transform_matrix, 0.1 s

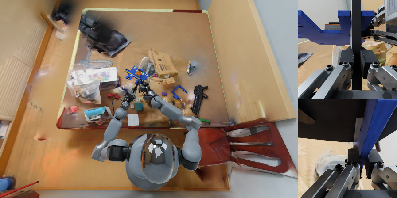R 626 158 365, 80 56 -20, 46 -36 81, 8. L 545 190 367, 93 -36 -8, -37 -91 -19, 12. Camera 68 44 1454, 32 2 -95, 8 -100 1
right matrix: -0.379 0.459 0.803 0.626 0.745 -0.363 0.559 0.158 0.548 0.811 -0.205 0.365; gripper: 0.008
left matrix: 0.001 -0.368 0.930 0.545 -0.205 -0.910 -0.360 0.190 0.979 -0.190 -0.077 0.367; gripper: 0.012

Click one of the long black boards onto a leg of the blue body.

right matrix: -0.383 0.460 0.801 0.624 0.743 -0.362 0.563 0.160 0.549 0.811 -0.203 0.366; gripper: 0.000
left matrix: 0.009 -0.367 0.930 0.549 -0.209 -0.910 -0.357 0.190 0.978 -0.191 -0.085 0.362; gripper: 0.000
